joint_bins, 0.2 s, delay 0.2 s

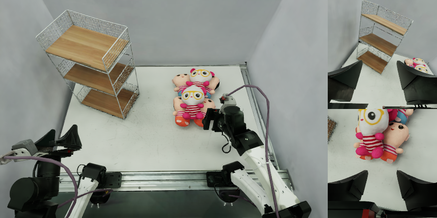R joints 17 43 40 -34 2 16, 236 -229 185, 78 20 -60, 10 -98 -20, 73. L joints -14 6 61 -44 -20 -15, 94 336 407, 98 11 18, 5 -95 32, 86. Camera -156 7 968, 51 -1 -86, -1 -100 0

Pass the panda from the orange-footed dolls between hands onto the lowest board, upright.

127 131 125 131 127 128 215 128 128 128 128 128 128 255
